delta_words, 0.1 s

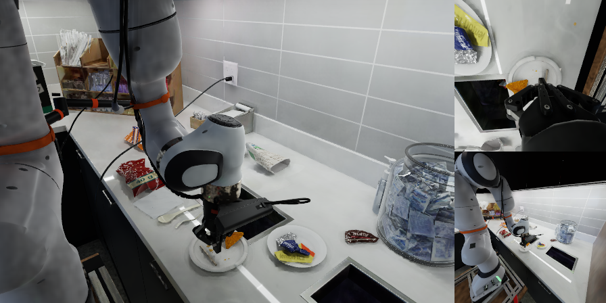R -25 540 557, -6 100 4, -84 -3 -55, 3. Camera 574, 0 44 90, 100 0 0

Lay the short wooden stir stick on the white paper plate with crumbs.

R right 8 down 7 near 5 tipaway 1 tipright 2 close 3
